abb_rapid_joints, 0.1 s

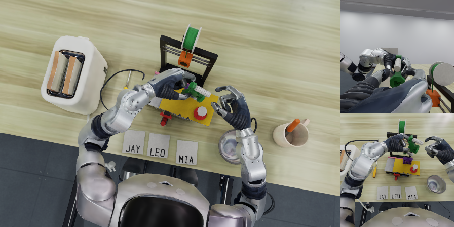R joints -7 -36 -6 -40 45 30 -1, 285 -82 293, 13 95 29, 99 -15 2, 28, tips -4 76 134, -2 117 133, -11 81 86, -26 81 86, -39 85 77. L joints -41 30 -20 -31 -8 50 -27, 298 -24 265, -20 -91 -37, 96 -25 11, 14, tips 4 82 131, 2 111 132, 12 82 88, 27 82 88, 40 86 80. Camera 132 14 819, 17 1 -98, 19 -98 2
T_ROB_R: MoveAbsJ [-7.1,-35.9,-6.2,-40.4,44.5,30.4,-0.7], vmax, fine, tool0;
T_ROB_R: g_MoveTo 27.6;
T_ROB_R: Set_thumb [-4.0,75.6,134.0];
T_ROB_R: Set_index [-1.7,116.8,132.8];
T_ROB_R: Set_middle [-11.4,80.6,86.4];
T_ROB_R: Set_ring [-26.4,81.4,85.8];
T_ROB_R: Set_little [-39.3,84.8,76.7];
T_ROB_L: MoveAbsJ [-40.7,30.4,-19.6,-30.8,-7.7,50.1,-26.8], vmax, fine, tool0;
T_ROB_L: g_MoveTo 13.6;
T_ROB_L: Set_thumb [4.2,82.5,130.9];
T_ROB_L: Set_index [2.4,110.8,132.0];
T_ROB_L: Set_middle [11.7,81.8,88.1];
T_ROB_L: Set_ring [26.8,82.0,88.2];
T_ROB_L: Set_little [40.1,85.9,79.5];

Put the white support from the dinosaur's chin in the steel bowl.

T_ROB_R: MoveAbsJ [-9.4,-31.7,-0.2,-44.0,39.8,31.7,-9.6], vmax, fine, tool0;
T_ROB_R: g_MoveTo 31.6;
T_ROB_R: Set_thumb [-4.2,76.5,133.7];
T_ROB_R: Set_index [-1.9,116.0,132.6];
T_ROB_L: MoveAbsJ [-40.7,30.4,-19.6,-30.8,-7.7,50.0,-26.8], vmax, fine, tool0;
T_ROB_L: g_MoveTo 0.0;
T_ROB_L: Set_thumb [4.1,82.2,131.1];
